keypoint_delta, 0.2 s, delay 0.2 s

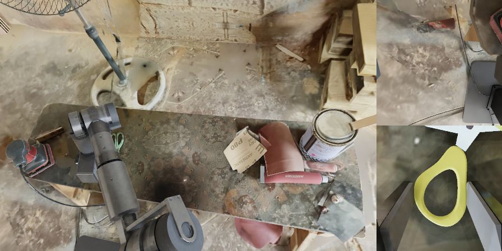R -439 703 246, -34 94 -2, -4 1 100, 36. L -852 572 300, -1 100 0, 99 1 -15, 80. Camera 727, -16 87 46, 98 18 0

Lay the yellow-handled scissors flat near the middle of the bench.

R501465500498500539501499468 L500500500501500500501500500
